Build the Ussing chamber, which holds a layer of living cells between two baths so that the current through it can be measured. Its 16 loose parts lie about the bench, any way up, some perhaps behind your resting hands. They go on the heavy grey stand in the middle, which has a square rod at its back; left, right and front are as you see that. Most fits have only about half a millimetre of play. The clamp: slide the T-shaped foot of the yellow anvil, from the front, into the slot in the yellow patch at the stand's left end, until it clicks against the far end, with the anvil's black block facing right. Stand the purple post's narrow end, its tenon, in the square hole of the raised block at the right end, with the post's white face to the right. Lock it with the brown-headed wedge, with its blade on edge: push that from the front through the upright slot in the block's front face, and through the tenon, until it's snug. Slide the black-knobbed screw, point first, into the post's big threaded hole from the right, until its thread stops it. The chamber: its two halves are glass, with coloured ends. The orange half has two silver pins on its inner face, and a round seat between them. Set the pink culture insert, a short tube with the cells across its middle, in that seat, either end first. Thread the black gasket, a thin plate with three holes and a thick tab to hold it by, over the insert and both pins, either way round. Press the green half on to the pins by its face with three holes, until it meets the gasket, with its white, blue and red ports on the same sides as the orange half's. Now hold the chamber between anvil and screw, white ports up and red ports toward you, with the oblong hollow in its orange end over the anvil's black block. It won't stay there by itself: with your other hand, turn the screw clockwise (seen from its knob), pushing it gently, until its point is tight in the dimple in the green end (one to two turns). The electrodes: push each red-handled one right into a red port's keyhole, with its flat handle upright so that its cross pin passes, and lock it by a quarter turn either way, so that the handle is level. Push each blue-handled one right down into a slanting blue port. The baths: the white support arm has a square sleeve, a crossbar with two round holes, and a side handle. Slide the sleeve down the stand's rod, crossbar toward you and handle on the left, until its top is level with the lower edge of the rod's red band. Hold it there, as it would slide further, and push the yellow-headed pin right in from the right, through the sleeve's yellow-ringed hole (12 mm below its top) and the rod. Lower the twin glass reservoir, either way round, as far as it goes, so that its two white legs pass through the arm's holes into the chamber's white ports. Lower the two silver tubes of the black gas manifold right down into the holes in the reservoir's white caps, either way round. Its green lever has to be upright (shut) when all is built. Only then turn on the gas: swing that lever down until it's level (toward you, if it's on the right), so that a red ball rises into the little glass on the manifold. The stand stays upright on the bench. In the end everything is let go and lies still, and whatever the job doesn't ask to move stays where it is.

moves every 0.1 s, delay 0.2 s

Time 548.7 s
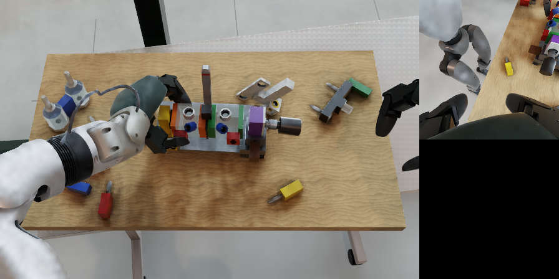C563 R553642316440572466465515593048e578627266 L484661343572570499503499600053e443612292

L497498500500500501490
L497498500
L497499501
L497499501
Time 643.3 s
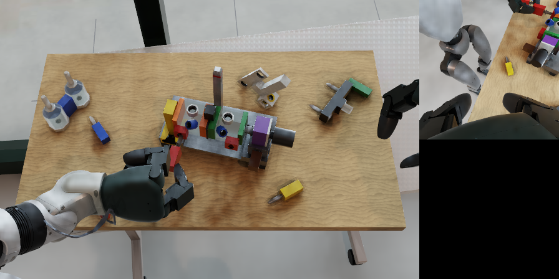C563 R553642316440572466465515593040e577631267 L482662321538552576590499456013e429624279

L500498503
L500498503
L501498503
L501498502
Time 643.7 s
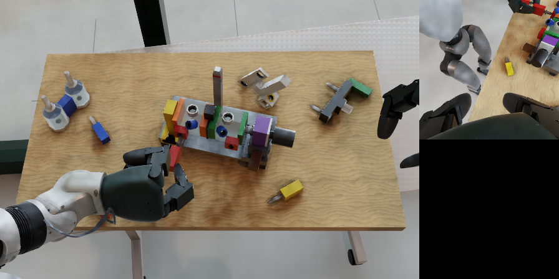C563 R553642316440572466465515593040e577631267 L482662321539553576590499455013e429624279

L501498502
L501498502
L501498502
L501498501
L501498501
L501498502
L500498502
L499498502
L500498502
L499500502
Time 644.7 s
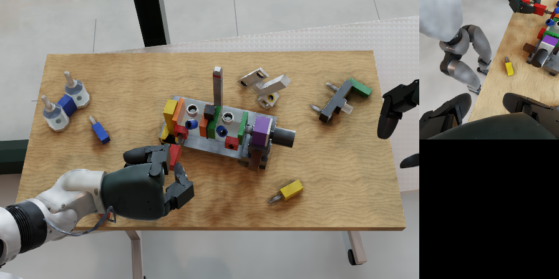C563 R553642316440572466465515593040e577631267 L482661322538552577590499456013e429624279

L500500502
L500499502
L500499503
L500499503
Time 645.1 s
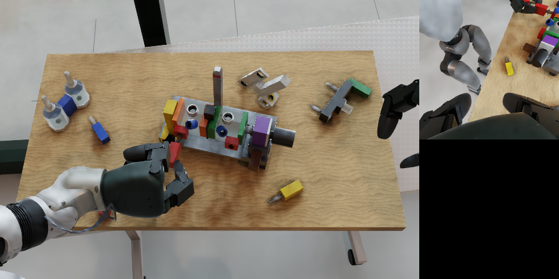C563 R553642316440572466465515593040e577631267 L482662323538552576590499456013e429624279

L500500502
hold
hold
hold
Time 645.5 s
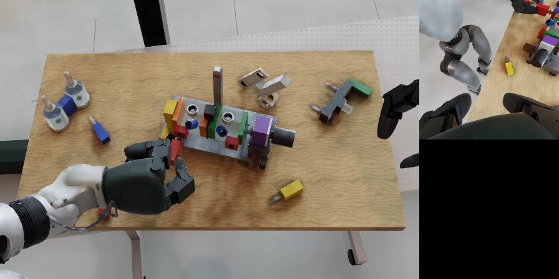C563 R553642316440572466465515593040e577631267 L482662324538552577590499456013e430624280

hold
L500500502
L501500503
L501500505
L501500505
L501499506
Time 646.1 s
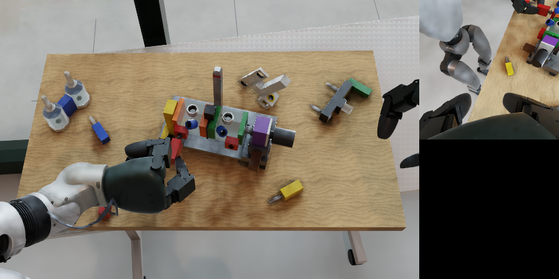C563 R553642316440572466465515593040e577631267 L483662325538552577590499456013e430624281

L502499506
L501500506
L501500506
L501500504
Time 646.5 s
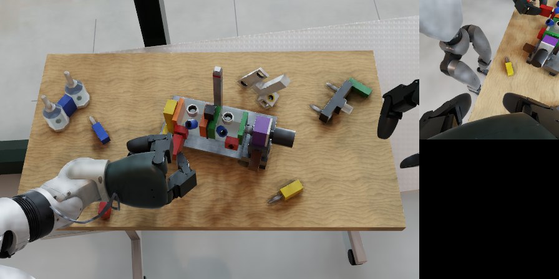C563 R553642316440572466465515593040e577631267 L483662327538552577590499456013e431625281

hold
hold
hold
hold
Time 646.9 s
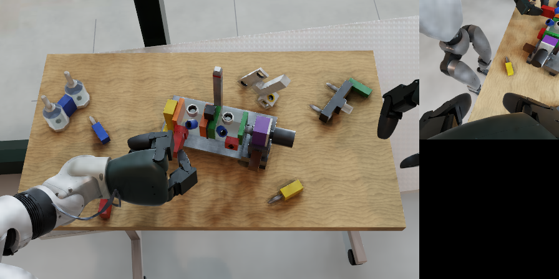C563 R553642316440572466465515593040e577631267 L483662327538552576590499456013e432624282

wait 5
L502499500502499507491
L502499500504499515491
L502500499506500521491
L502501499507500522491
L501501498507500523491
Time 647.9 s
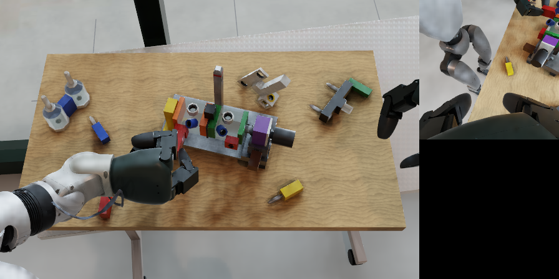C563 R553642316440572466465515593040e577631267 L484662328528555579589517457013e432621283

L501501498507500523491
L501501498506500522491
L501501498506500522491
L501501499507500522491
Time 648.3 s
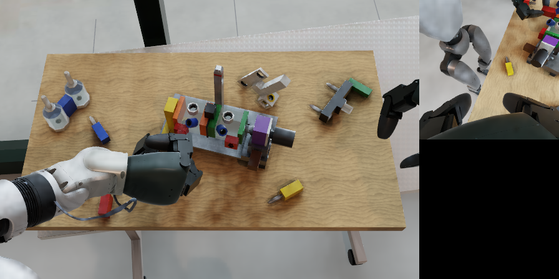C563 R553642316440572466465515593040e577631267 L484663328513555583582541460013e433616284

L500502499507500523491
L500501500507499523491
L500501500507499523491
L499501500507499522491
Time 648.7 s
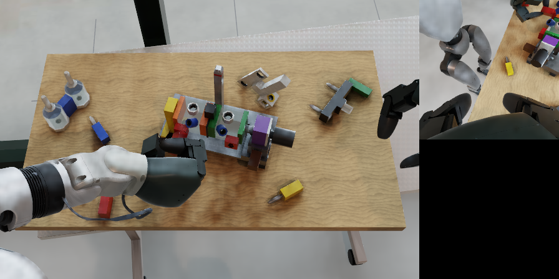C563 R553642316440572466465515593040e577631267 L484663328498550587567565464013e436612287

L499501501507499522491
L499501500507499522491
L499501501506499522491
L499501500506499522491e525490512
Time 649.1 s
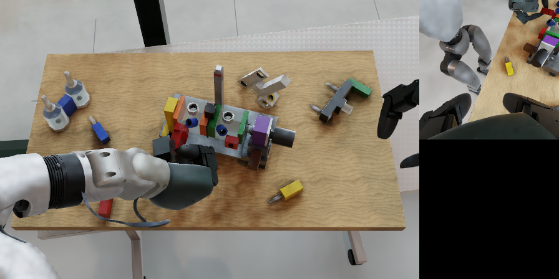C563 R553642316440572466465515593040e577631267 L484664328485541590547583470013e442608290

L499501500506499522491e527491511
L499502500506499522491
L498502500506499521491
L498502500506499521491
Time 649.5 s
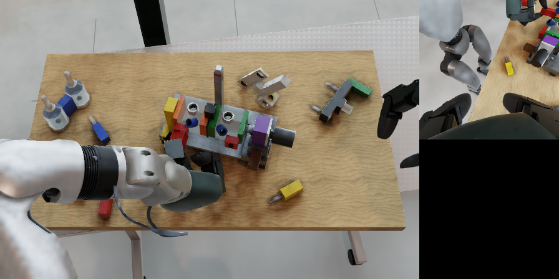C563 R553642316440572466465515593040e577631267 L484665328475527593521595478013e451605294

L499502500505499522491
L499501501503499514491
L498501501501499506491
hold
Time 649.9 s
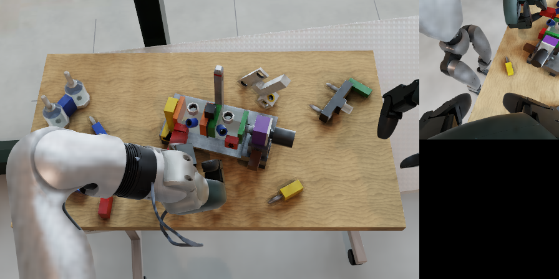C563 R553642316440572466465515593040e577631267 L483665328469514594496599484013e459605297

hold
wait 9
L500502500500500500525
L500502500500500500525
L501501495500500499518
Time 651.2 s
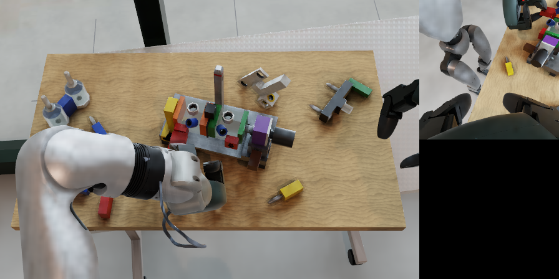C563 R553642316440572466465515593040e577631267 L484666328470514594497599484017e461605297

L498499491500499501513
L501499483499499499509
L503499478498498496507
L497498476497496486510
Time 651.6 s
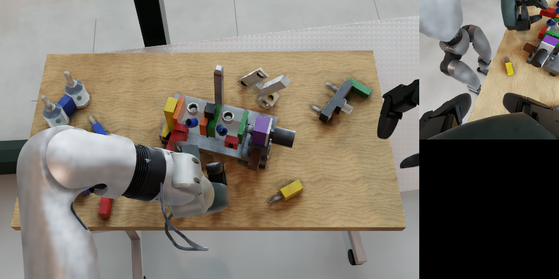C563 R553642316440572466465515593040e577631267 L485665326469514594498599485026e459605297

L491499475495493478510
L484501473494493471509
L485502472494494469507
L482502473495495468506
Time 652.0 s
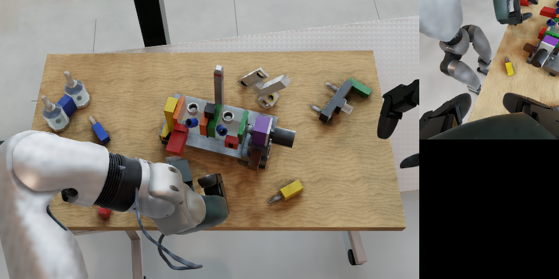C563 R553642316440572466465515593040e577631267 L480665317465529589528594480030e447606291

L482502474495495468506
L479503475495495468505
L480503476494496467505
L480504477495496467505
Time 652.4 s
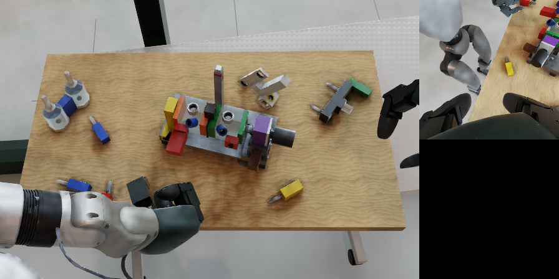C563 R553642316440572466465515593040e577631267 L471665309470547583564574481031e430608277

L480504479495496467505
L479505482495495468505
L477505484495493468505
L477507487494492468505
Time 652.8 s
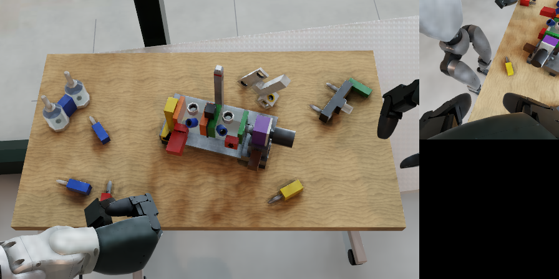C563 R553642316440572466465515593040e577631267 L464665304484560578587547482031e422610263

L476509491494490468505
L481510497495490473505
L485511501495491478505
L490510504496494488505
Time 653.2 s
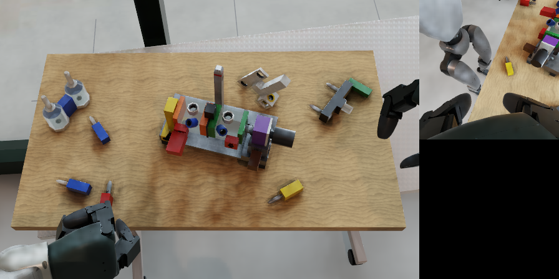C563 R553642316440572466465515593040e577631267 L458667301503568574599510487031e421612261

L492510504497495495505
L495508500497497499505
L497506497497498500505
L497504496497498500505
